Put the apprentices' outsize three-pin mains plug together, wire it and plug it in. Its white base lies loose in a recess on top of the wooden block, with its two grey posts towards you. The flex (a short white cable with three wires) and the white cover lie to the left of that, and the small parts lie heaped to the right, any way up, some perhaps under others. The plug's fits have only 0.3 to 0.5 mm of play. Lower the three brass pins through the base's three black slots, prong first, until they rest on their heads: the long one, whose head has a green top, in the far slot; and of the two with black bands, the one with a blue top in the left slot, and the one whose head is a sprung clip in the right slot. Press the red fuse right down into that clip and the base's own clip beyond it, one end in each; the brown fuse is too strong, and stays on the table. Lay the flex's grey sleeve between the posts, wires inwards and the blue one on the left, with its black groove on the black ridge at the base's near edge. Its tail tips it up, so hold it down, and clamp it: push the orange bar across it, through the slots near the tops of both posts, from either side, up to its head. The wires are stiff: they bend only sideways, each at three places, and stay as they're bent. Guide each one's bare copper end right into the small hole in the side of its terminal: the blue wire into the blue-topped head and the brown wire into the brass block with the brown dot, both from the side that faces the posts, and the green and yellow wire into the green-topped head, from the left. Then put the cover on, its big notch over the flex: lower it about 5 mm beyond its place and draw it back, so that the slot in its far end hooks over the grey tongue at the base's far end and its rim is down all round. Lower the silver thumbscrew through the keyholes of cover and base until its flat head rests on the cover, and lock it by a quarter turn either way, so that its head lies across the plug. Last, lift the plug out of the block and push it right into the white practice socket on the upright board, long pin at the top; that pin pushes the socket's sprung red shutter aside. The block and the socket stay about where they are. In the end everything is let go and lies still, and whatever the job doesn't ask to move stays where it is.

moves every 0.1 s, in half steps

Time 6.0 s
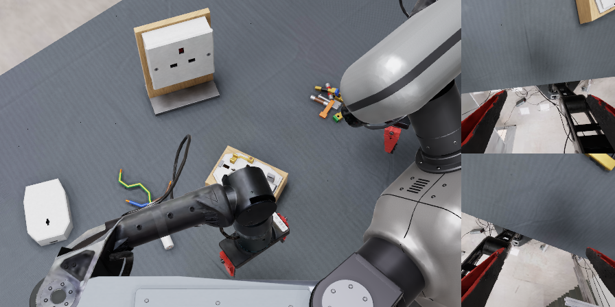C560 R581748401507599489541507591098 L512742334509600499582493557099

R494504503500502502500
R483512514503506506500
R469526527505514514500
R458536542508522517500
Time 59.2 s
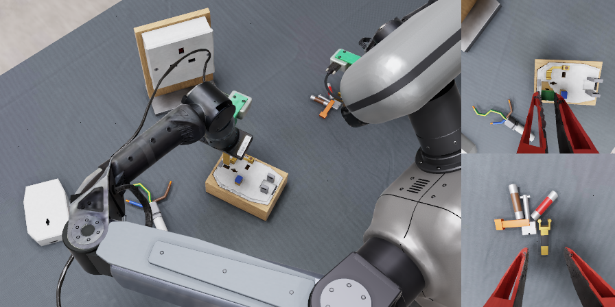C560 R568777443484598513562500578042 L497750393511596525589501454016

L502508498
L502510498
L500510498
L500510498
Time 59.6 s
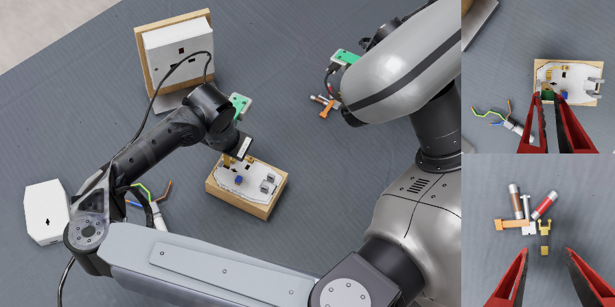C560 R568777443484598513562500578042 L497751393511596524589501454016

L500506500
L500506500
L500508500
L500508498
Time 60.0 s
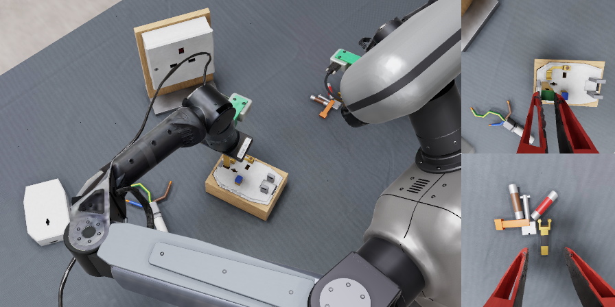C560 R568777443484598513562500578042 L497751393511596525589501454016

L500506498
L500504500
L500504500
L498504500
hold
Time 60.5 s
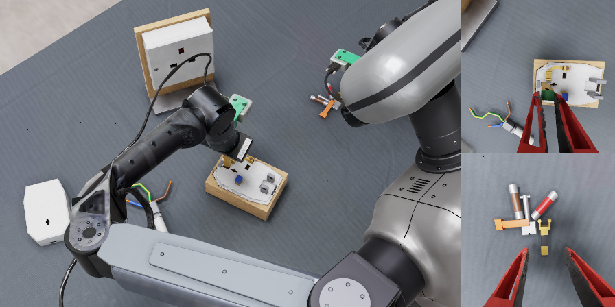C560 R568777443484598513562500578042 L497752393512596525589501454016

hold
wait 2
L496500498
L494498497
L494496497
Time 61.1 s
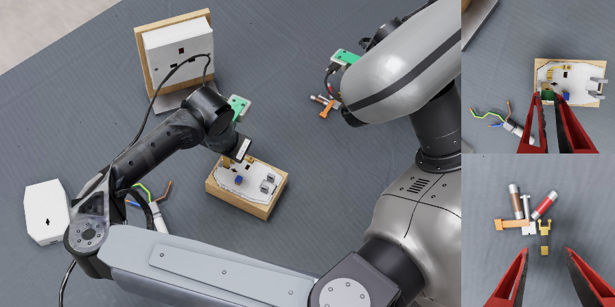C560 R568777443484598513562500578042 L497752393512596525589501454016

L496496498
hold
L498498498500498498490
L498500498
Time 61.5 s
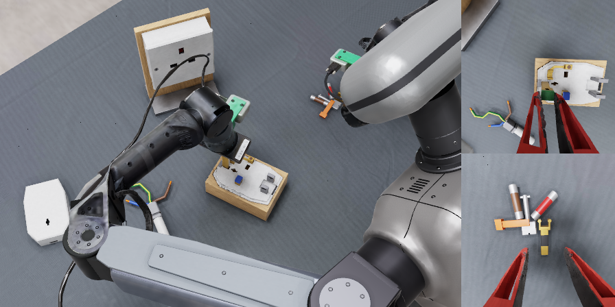C560 R568777443484598513562500578042 L497752393512596525589501454016

L498502498
hold
hold
L500504500
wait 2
L500504500
hold
L500504500
L500506500
L500506498
L502508496
L502508496
L502510496
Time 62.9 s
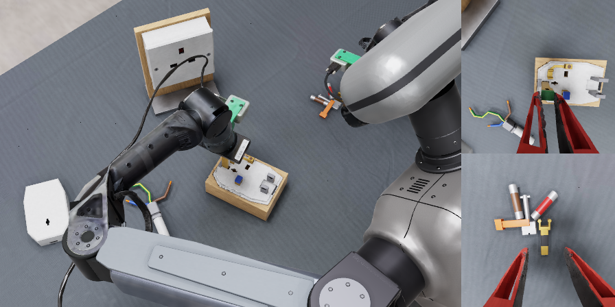C560 R568777443484598513562500578042 L496752393512596525589501454016

L502510496
L502510496
L502510496
L502510496
L502510496
L502510496
L502510496
L502510496
L502510496
L502504500
L504496504
L504498502498500500490
L504498502
L504500502
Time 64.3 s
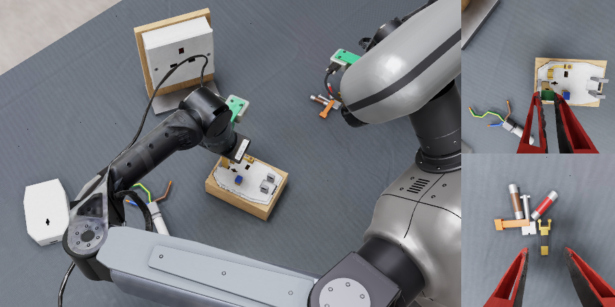C560 R568777443484598513562500578042 L496752393512596525589501454016

L504502502
L504502502
L504502502
L504504502
L504504502
L504504502
L504504502
L502506500
L502506498
L502508498
L502510496
L502510496
L501512494
L501514494
L501512494
L501512494
L501512494
L501512494
L501512494
L501512494
L501512494
L503512494
L504506498
L504498502
L504496502
L504498502
L504500502
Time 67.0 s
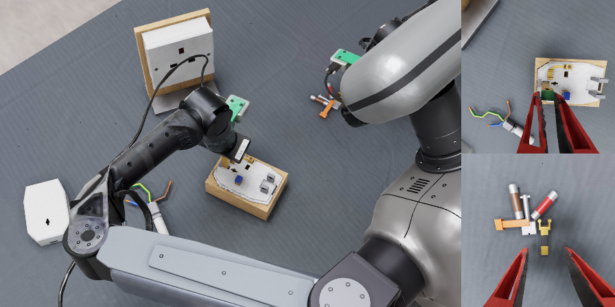C560 R568777443484598513562500578042 L497752393512596525589501454016

L504500502
L504502500
L504502500
L504504500
L504504500
L504504500
L504504500
L504506500
L502506500
L502508498
L502508496
L502510496
L502510496
L501512494
L501514494
L501512494
L501512494
L501512494
L501512494
L501512494
L501512494
L501512494
L501512494
L502506498
L502498502
L502498502
hold
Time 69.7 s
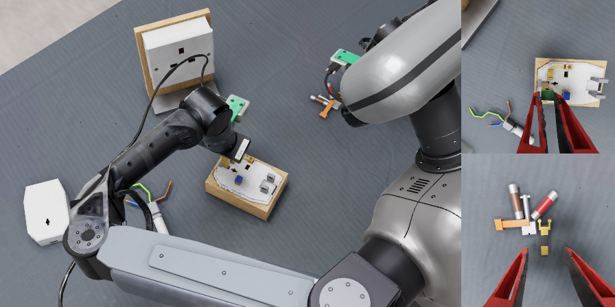C560 R568777443484598513562500578042 L497752393512596525589501455016

L504500500
hold
L504502502
L504502502
L502504500
L502504500
L502504500
L502506500
L502506500
L502506498
L500508498
L500508496
L499510494
L501510494
L501512494
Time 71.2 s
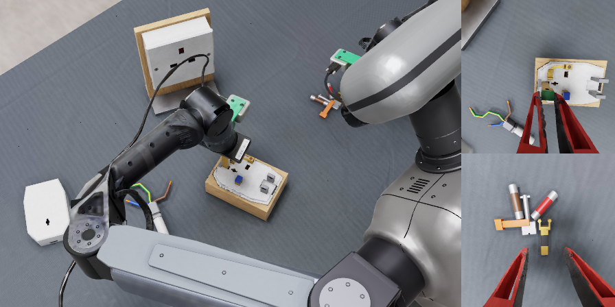C560 R568777443484598513562500578042 L497752393512596525589501454016

L501514494
L501514494
L501514494
L501514494
L501514494
L501514494
L501514494
L501512494
L501514494
L502506496
L504498500
L502496502
L502498500
L504500500
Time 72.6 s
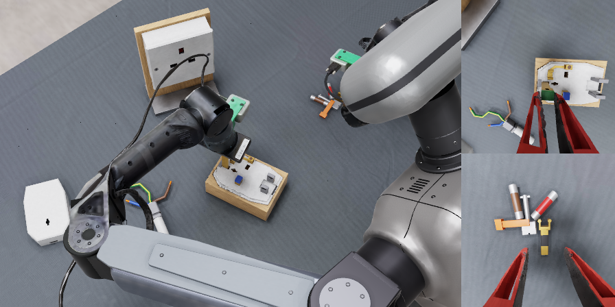C560 R568777443484598513562500578042 L497752393512596525589501454016

L502502500
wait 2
L502504500
L502504500
L502504500
L502504500
L502506500
L502506498
L500508496
L502508496
L499510494
L499510494
L501512494
L501512492
L501512492
L501512494
L501512494
L501512494
L501512494
L501512494
L501512494
L501512494
L502506496
L502498500
L502496500
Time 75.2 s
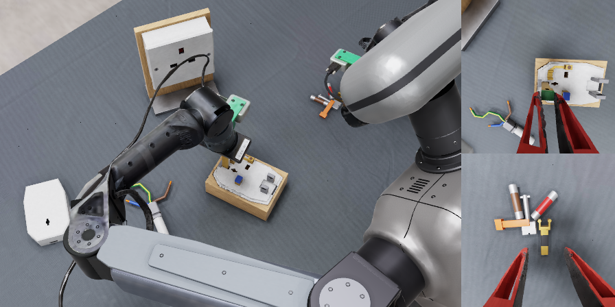C560 R568777443484598513562500578042 L497752393512596525589501454016

hold
L502500498
hold
L502502498
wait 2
L502504500
L502504500
L502504498
L502504498
L502506498
L500506496
L500508496
L499510494
L499510494
L499510492
L501512492
L501512492
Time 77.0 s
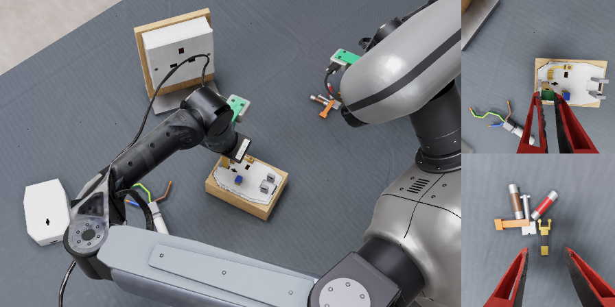C560 R568777443484598513562500578042 L497752393512596525589501454016

L501512492
L501512492
L499512492
L501512492
L501512494
L501512492
L501512492
L502504496
L502498498
L502496500
hold
L502498498
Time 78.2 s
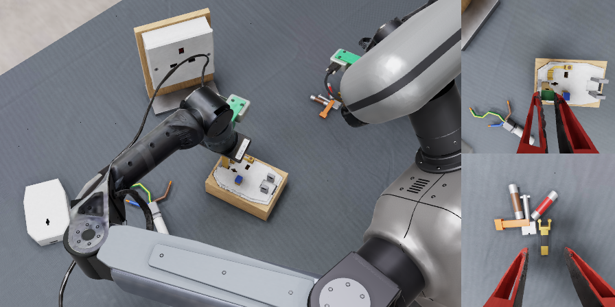C560 R568777443484598513562500578042 L497752393512596525589501454016

L502500498
L502502500
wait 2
L502502498
L502504498
L502504498
L502504498
L502506498
L502506496
L499508494
L499508492
L499510492
L499510492
L499512492
L501512492
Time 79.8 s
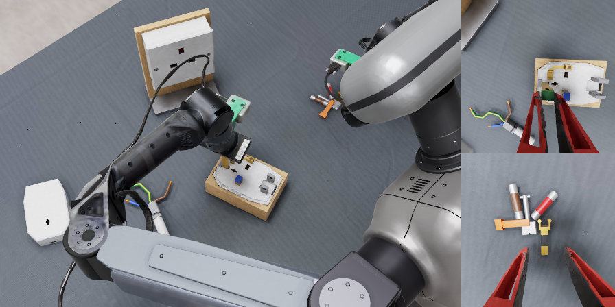C560 R568777443484598513562500578042 L497752393511596525589502454016

L501512492
L501512492
L501512492
L501512492
L501512492
L501512492
L501512492
L502504496
L500498500
L500496500
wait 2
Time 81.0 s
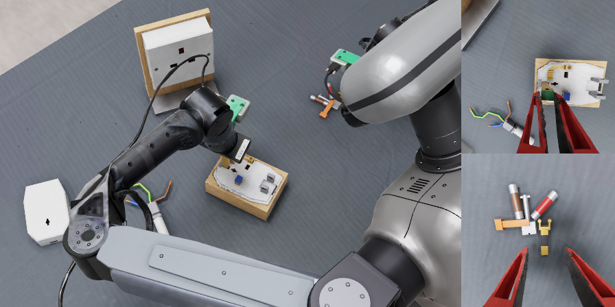C560 R568777443484598513562500578042 L497752393512596525589501454016

L500500500
L500502498
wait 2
L500502498
L500504498
L500504498
L500504498
L500506498
L500506496
L498508496
L497508494
L499508494
L499510492
L499512492
L499512492
L499512492
L501512492
L501512492
L499512492
L499512492
L499512492
L499512492
L501504494
L504496498
L504494498
L504494496
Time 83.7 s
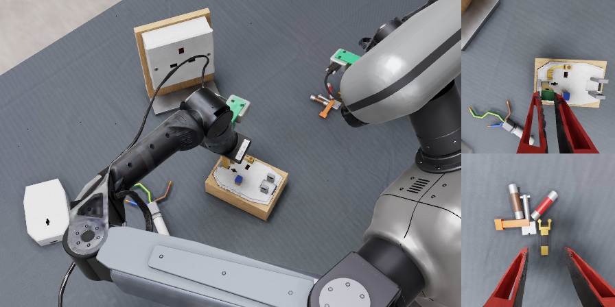C560 R568777443484598513562500578042 L497752393512596525589501455016

L502494498
L498494500
L498494500
L498494500
L498494500
L498494500
L498494500
L498496500
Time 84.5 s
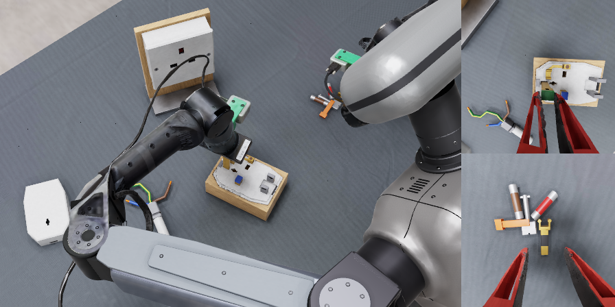C560 R568777443484598513562500578042 L497752392512596524589500455016

hold
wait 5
L498498502
L496498500504500500490
L496498500
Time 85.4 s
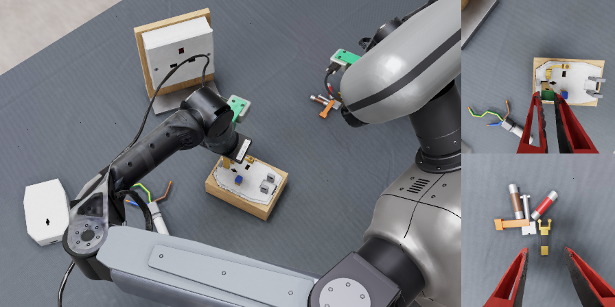C560 R568777443484598513562500578042 L497752392512596525589500455016

L496498500
L496498500
L496502500
L496504500
L498504500
L498504500
L496506500
L496506500
L496506500
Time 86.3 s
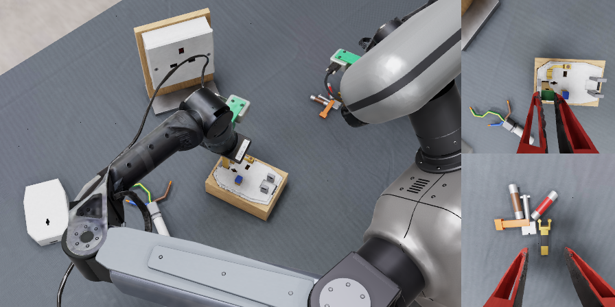C560 R568777443484598513562500578042 L497752393512596526589501454016

L498506500
L498506500
L498506498
L498506498
L500506498
L500506496
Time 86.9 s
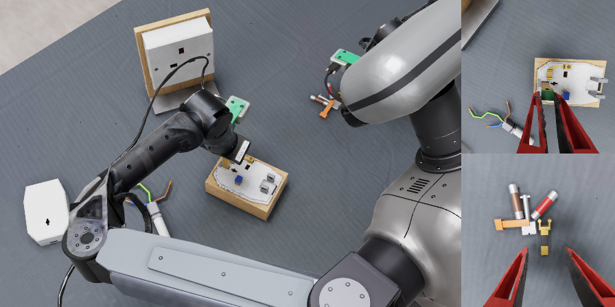C560 R568777443484598513562500578042 L497752393512596526589501454016

L502504496
L500506496
L500506496
L500506496
L497506494
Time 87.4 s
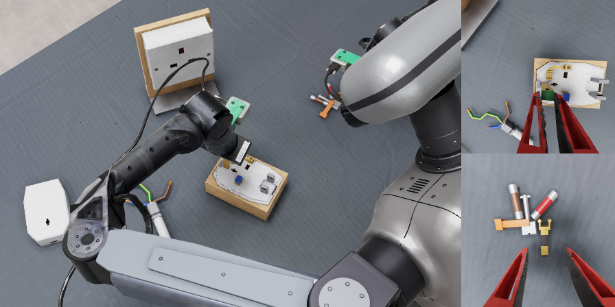C560 R568777443484598513562500578042 L497753393513596526589501454016

L498502496
L498502496
L498502496
L498502496
L498502496
L500502496
L498502496
L498502496
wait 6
L500508500
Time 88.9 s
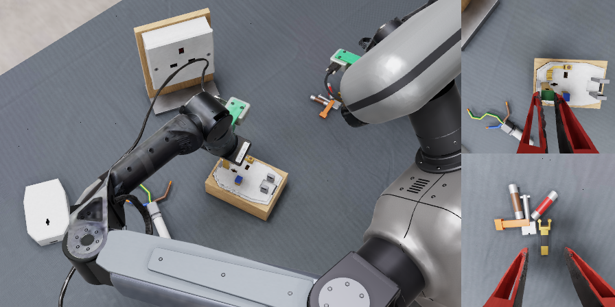C560 R568777443484598513562500578042 L497753393512596527589501454016

L500516502
L502520502
L504520502
L504520504
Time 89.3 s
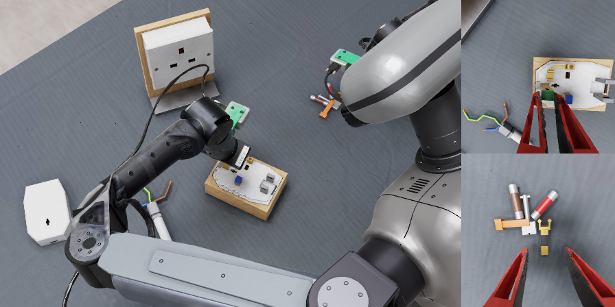C560 R568777443484598513562500578042 L497757392512596526589502455016

L504520504
L507518505
L507518505
L507520505
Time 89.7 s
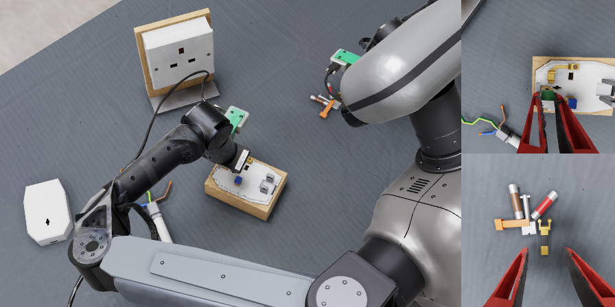C560 R568777443484598513562500578042 L496761392512596526589502455016

L507520507
L507516507
L507514507
L507512507
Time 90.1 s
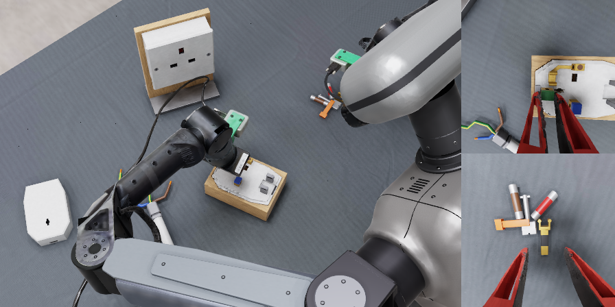C560 R568777443484598513562500578042 L496764392512596526589501455016

L507510507
L509504507
L507500507
L507500507500502498514
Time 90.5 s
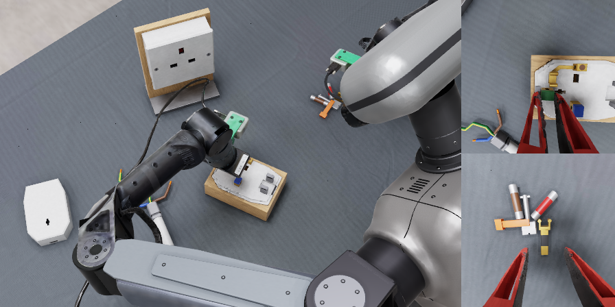C560 R568777443484598513562500578042 L496765392512596526589501455017

L507500507500502498507
L509498507502500498505
L511496509
L509496509
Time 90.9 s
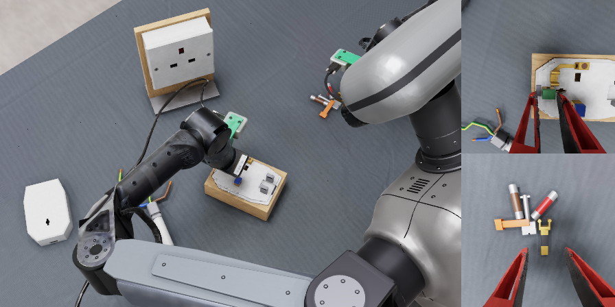C560 R568777443484598513562500578042 L496765392512596525589501455023

L507498505
L506498503
L500486496
L493472491
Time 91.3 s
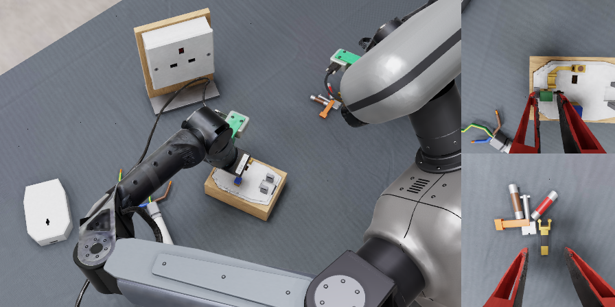C560 R568777443484598513562500578042 L497764392513596525589500454023

L491456491500500500506
L487446493500498502506
L492464497
L494486497
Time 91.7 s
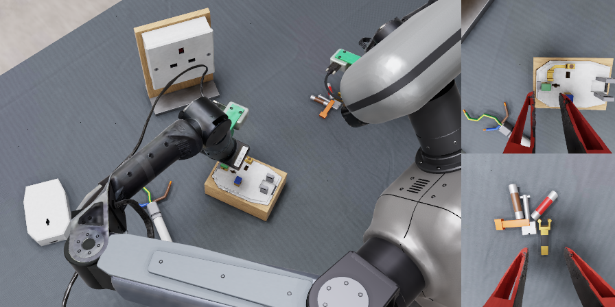C560 R568777443484598513562500578042 L496756392512596526589501454029

L495500494
L497500494
L497500494
L497500494
L498500496
hold
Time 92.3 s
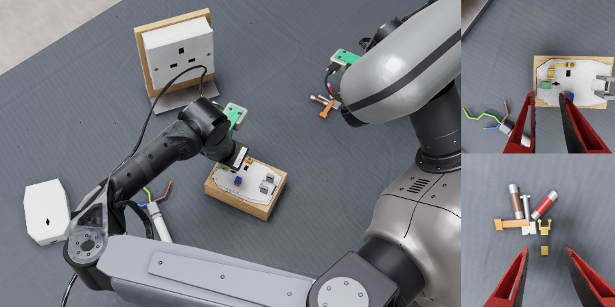C560 R568777443484598513562500578042 L496756391512596526589501455029

hold
hold
R498508500500498500477
R496514500500496500477
R496520500500496500487
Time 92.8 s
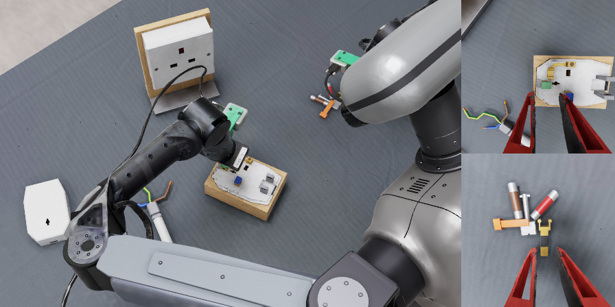C560 R568778443484598513561499579021 L496756391512596526589501455029

R494520501
R494520501
R494520501
R496516500
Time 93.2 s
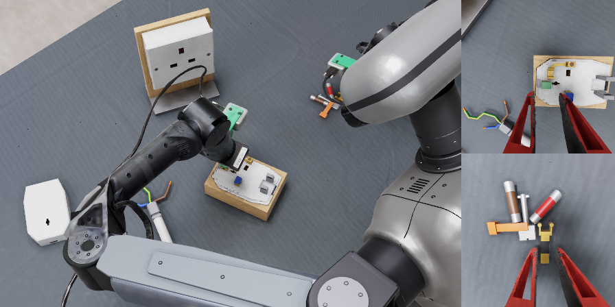C560 R568781443484598513561499579020 L496756391512596526589501455029

R496514498
R496508500
R498504498
R498502500500500502480
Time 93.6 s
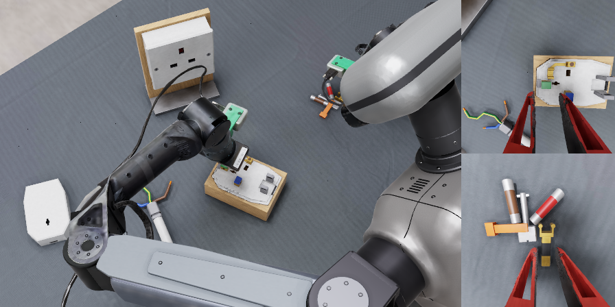C560 R567782443484598513561499579015 L496756391512596526589501455029

R498502500500500502480
R500502500498500500491
R500502498498500500491
R500502500500500500490
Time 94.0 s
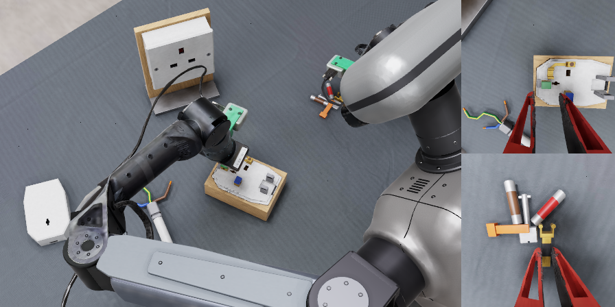C560 R567782443483598513561500580011 L496756391512596526589501455029

R502470502
R504438502
R501446508
R495470515
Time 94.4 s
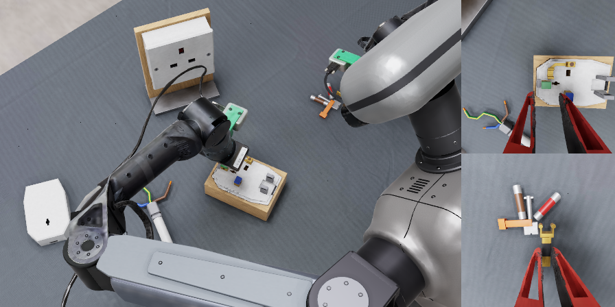C560 R567776443483598512560501580011 L496756391512596526589501455029

R499490508
R500494504
R500492504
R500494502
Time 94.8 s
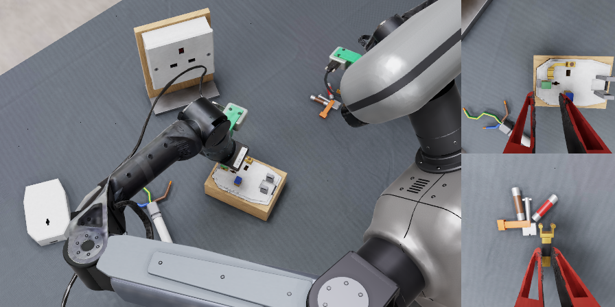C560 R567775443483598513561500580011 L496756391512596526589501455029

hold
hold
hold
L500500500498498498500
L504500502493496493500
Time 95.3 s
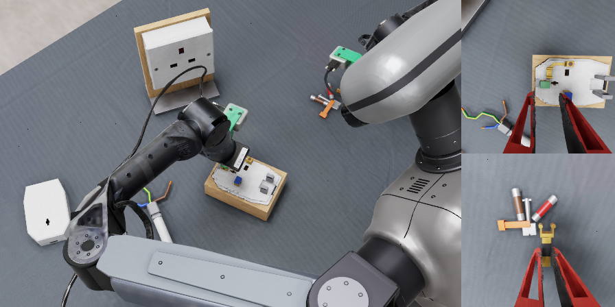C560 R567775443483598513561500580011 L496756390513596524590499456029

L509496507488492485500
L514490515486488479500
L522480524485486473500
L529472529485484467500
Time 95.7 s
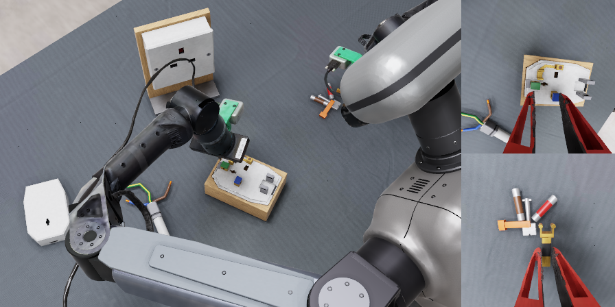C560 R567775443483598513561500580011 L500754391528595515591479465029

L530462537484480463500
L531452545484478461500
L531442553486476461500
L532436557488476461500
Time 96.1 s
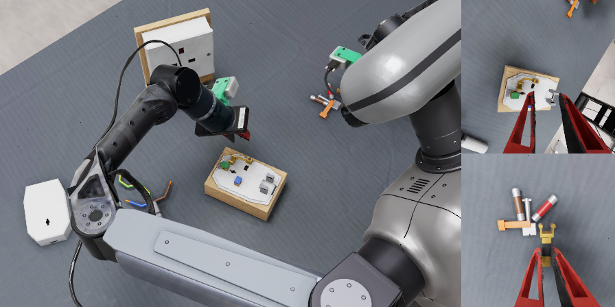C560 R567775443483598513561500580011 L506745399551585511585450484029

L528434560492478463500
L522436558495480466500
L517442553495482472500
L512454543498486480500
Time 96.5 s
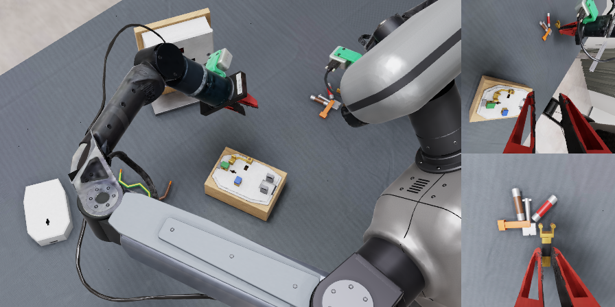C560 R567775443483598513561500580011 L510733408567572515573432498029

L509470529499492488500
L503486514500496496500
L503496508
L501498506
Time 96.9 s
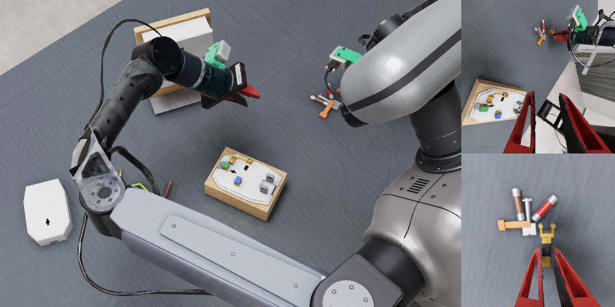C560 R567775443483598513561500580011 L510731411570570516571429500029

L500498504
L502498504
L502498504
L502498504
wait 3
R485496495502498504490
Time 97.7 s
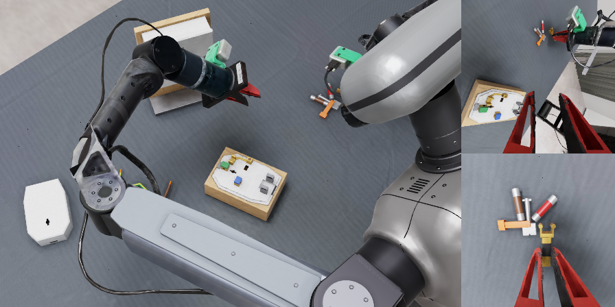C560 R567775443483598513561500579011 L511730411570570517571429500029

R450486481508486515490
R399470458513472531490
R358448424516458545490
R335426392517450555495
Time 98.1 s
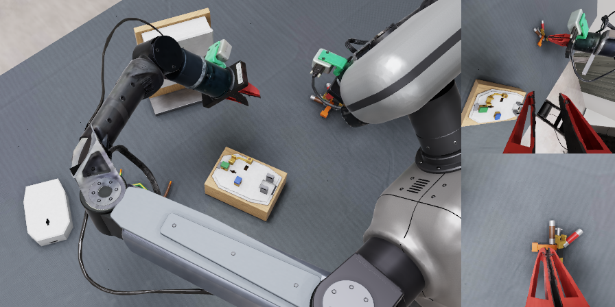C560 R549767436459589518545502589000 L511730411570570517571429500029

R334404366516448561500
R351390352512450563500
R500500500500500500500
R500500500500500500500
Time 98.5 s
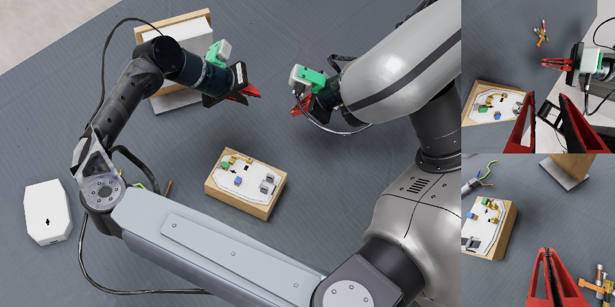C560 R531756422437576513527505596000 L511730411570570517571429500029

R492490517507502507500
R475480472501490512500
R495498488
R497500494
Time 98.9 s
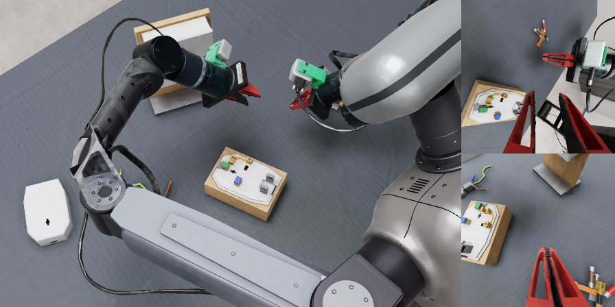C560 R530755422434574514526504597000 L511730411570570517571429500029

R497500494
R498500496500500500540
R498502498500500500540
R498500496500498500532
R500500498500500500512
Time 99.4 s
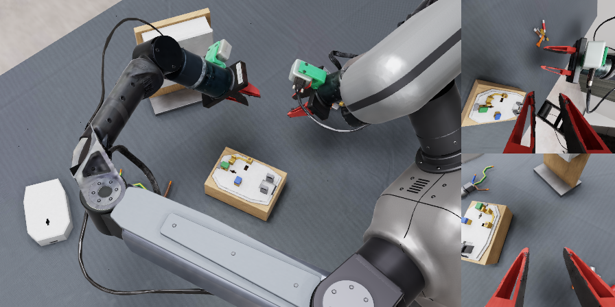C560 R529754421434573514525504597041 L511730411570570517571429500029

hold
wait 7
R505506506500500498500
R518520516497500490500
R537538530494502479500
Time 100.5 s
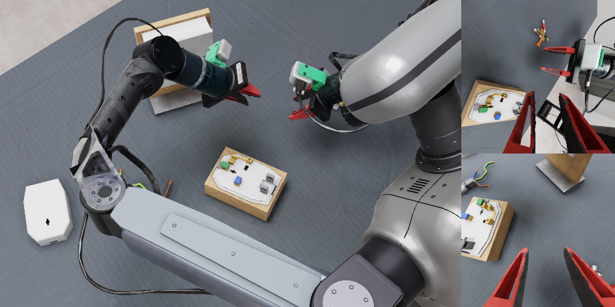C560 R531757421437577511524505597042 L511730411570570517571429500029

R557552553491506471500
R571554563487508467500
R581550570481510468500
R586540572477514470500
